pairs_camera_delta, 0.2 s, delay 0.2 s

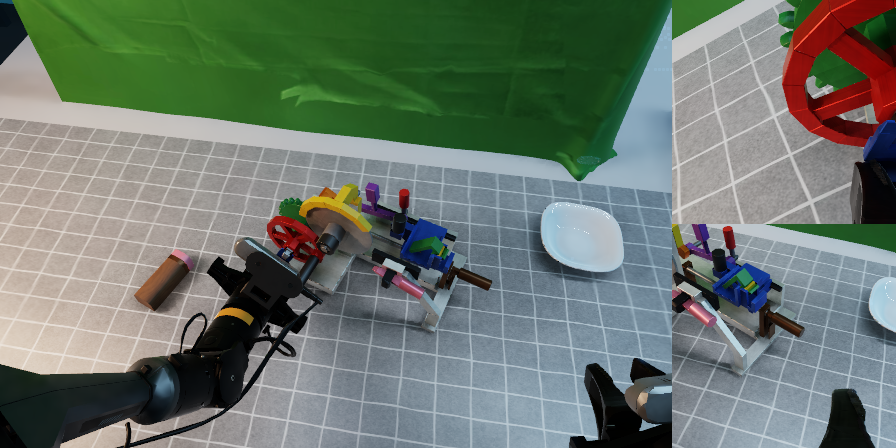R 249 135 419, -2 -41 91, 99 -11 -3, 31. L -86 63 699, 24 -44 87, 81 58 7, 12. Camera 661, 0 -58 -82

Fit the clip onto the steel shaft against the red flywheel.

R: position x=-1 y=+4 z=+3 rotation rx=-1.0 ry=-0.3 rz=+0.0 grip=-1 | L: position x=+6 y=-5 z=-13 rotation rx=+0.2 ry=+0.4 rz=-0.1 grip=-12
